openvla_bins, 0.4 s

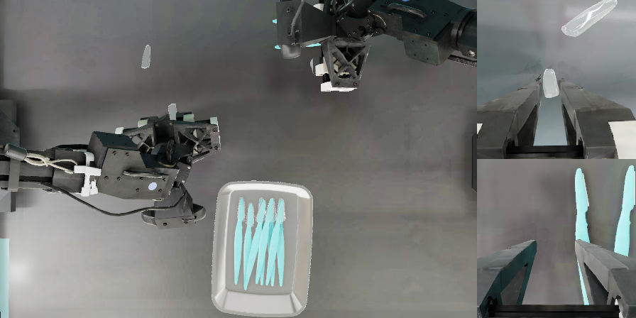R 123 -174 826, -30 3 95, -4 -100 2, 27. L -107 -64 843, -4 -39 92, -99 11 0, 12. Camera 870, -2 -1 -100

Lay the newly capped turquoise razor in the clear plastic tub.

130 120 131 128 127 117 108 132 130 128 128 128 146 0
